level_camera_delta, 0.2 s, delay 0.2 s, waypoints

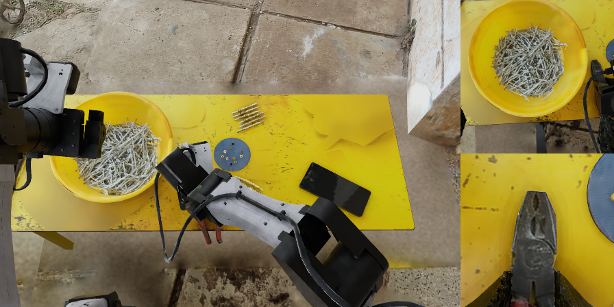R -59 835 309, -8 88 46, 98 -2 20, 31. L -245 548 292, 6 88 47, 99 -1 -10, 94. Camera 854, 0 91 42, 100 0 0

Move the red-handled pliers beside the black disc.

R496495503502500502469 L500500500
